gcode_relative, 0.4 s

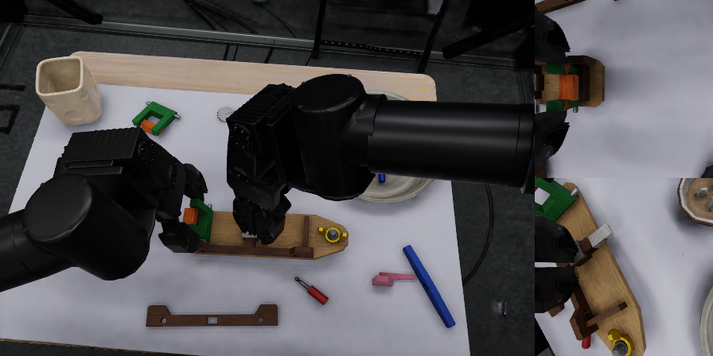R 362 52 87, -27 3 -96, -51 -85 11, 5. L 374 151 89, 3 -26 -97, 100 0 3, 55. Camera 155 21 759, 41 3 -91, 7 -100 0

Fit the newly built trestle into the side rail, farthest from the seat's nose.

T1 G91 G1 X0.0 Y0.0 Z0.0 A0.0 B0.0 C0.0 S4.8
T2 G91 G1 X-7.4 Y-1.0 Z0.4 A-0.2 B-0.1 C-0.2 S13.5
